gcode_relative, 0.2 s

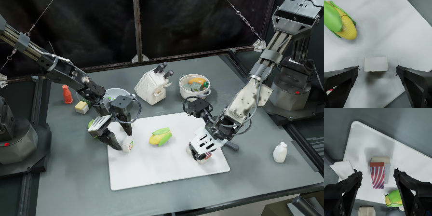R -155 -87 42, 36 15 -92, -40 92 -1, 59. L -55 141 42, -33 -43 -84, -79 62 -1, 57. Camera -673 174 708, 73 -18 -66, -24 -97 0

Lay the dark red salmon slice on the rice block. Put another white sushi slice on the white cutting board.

T1 G91 G1 X0.1 Y0.0 Z2.9 A0.0 B0.0 C0.0 S59.1
T2 G91 G1 X0.1 Y-0.6 Z2.2 A-0.1 B-0.1 C0.0 S58.0
